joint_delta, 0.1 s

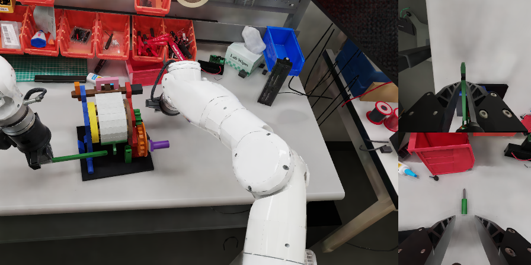R joints 19 -83 -46 -53 154 38 -24, 674 -59 40, 48 8 -87, 19 -98 1, 36. L joints -55 -51 72 -93 106 -22 54, 440 221 79, 6 -25 -97, 96 29 -1, 7. Camera -15 -8 858, 60 -15 -79, 0 -98 18

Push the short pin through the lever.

R500500500500500500500499 L512493493510497503500493
